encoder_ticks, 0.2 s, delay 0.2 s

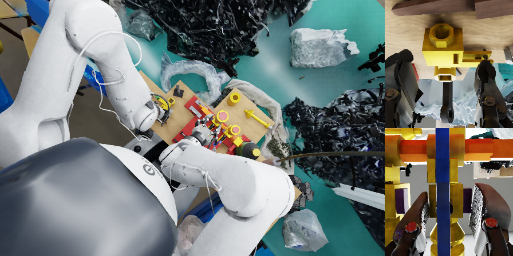R joints -149 102 128 -123 -55 -23 78, 368 -34 188, 81 -1 -59, 2 100 1, 43. L joints 152 79 -113 -130 78 -21 -40, 267 173 89, 29 4 -96, -11 99 0, 61. Camera 241 -31 985, 6 6 -100, 69 -73 0
349,3213,3504,653,1426,1787,2932,43,3778,2951,757,572,2941,1805,1597,61

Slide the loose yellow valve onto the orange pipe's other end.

349,3213,3504,653,1426,1787,2932,0,3815,2959,757,607,2945,1812,1607,61
